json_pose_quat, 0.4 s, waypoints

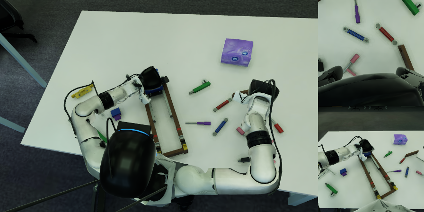R 314 -291 142, 1 29 -96, 100 -2 0, 87, tips -35 33 128, -37 134 123, -56 44 53. L 390 81 58, 23 11 -97, 44 -90 0, 76, tips 31 39 122, 35 129 124, 53 40 49. Camera -98 -164 902, 42 21 -88, 20 -97 -14
{"right": {"position": [0.314, -0.291, 0.142], "rotation": [0.102, -0.707, -0.692, -0.104], "gripper": 0.087, "thumb": [-0.035, 0.033, 0.128], "index": [-0.037, 0.134, 0.123], "middle": [-0.056, 0.044, 0.053]}, "left": {"position": [0.390, 0.081, 0.058], "rotation": [0.029, -0.966, -0.224, -0.126], "gripper": 0.076, "thumb": [0.031, 0.039, 0.122], "index": [0.035, 0.129, 0.124], "middle": [0.053, 0.040, 0.049]}}

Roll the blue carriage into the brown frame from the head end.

{"right": {"position": [0.315, -0.290, 0.142], "rotation": [0.103, -0.704, -0.695, -0.102], "gripper": 0.093, "thumb": [-0.035, 0.034, 0.129], "index": [-0.036, 0.132, 0.123]}, "left": {"position": [0.389, 0.080, 0.060], "rotation": [0.026, -0.966, -0.226, -0.127], "gripper": 0.032}}
